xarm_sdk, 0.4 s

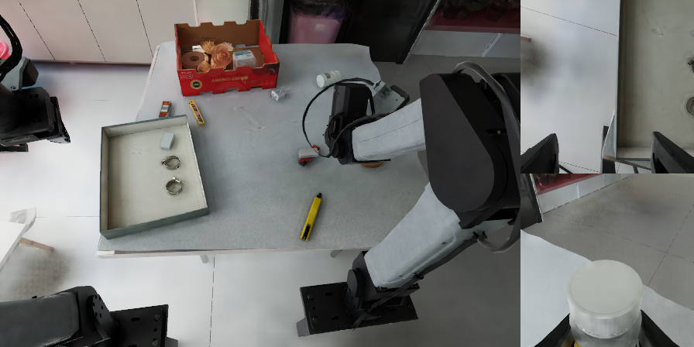R 358 -379 122, 45 -85 -27, -88 -47 2, 35. L 273 293 209, 32 7 -94, 22 -98 0, 59. Camera -60 -1 556, 56 -12 -82, -13 -99 6
right.set_servo_cartesian([357.8, -379.4, 122.3, 175.2, -74.1, -57.3])
right.set_gripper_position(302)
left.set_servo_cartesian([273.1, 292.8, 209.1, 179.9, -19.2, 12.7])
left.set_gripper_position(514)

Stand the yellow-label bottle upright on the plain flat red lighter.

right.set_servo_cartesian([355.7, -381.8, 127.3, 182.7, -74.9, -66.0])
right.set_gripper_position(205)
left.set_servo_cartesian([273.1, 292.8, 209.1, 180.0, -19.3, 12.7])
left.set_gripper_position(512)
